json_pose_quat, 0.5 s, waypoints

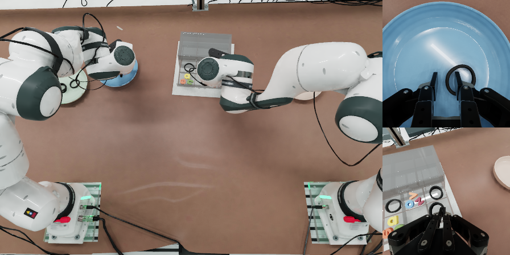R 505 -83 72, 41 -20 -89, -42 -91 1, 6. L 597 385 20, 38 33 -86, 65 -76 0, 28. Camera -44 20 1046, 32 3 -95, 0 -100 -3
{"right": {"position": [0.505, -0.083, 0.072], "rotation": [0.054, 0.949, -0.211, 0.229], "gripper": 0.006}, "left": {"position": [0.597, 0.385, 0.020], "rotation": [0.091, -0.905, -0.336, -0.244], "gripper": 0.028}}

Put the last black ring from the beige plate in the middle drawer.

{"right": {"position": [0.506, -0.083, 0.072], "rotation": [0.053, 0.947, -0.212, 0.234], "gripper": 0.000}, "left": {"position": [0.598, 0.384, 0.020], "rotation": [0.091, -0.905, -0.335, -0.245]}}
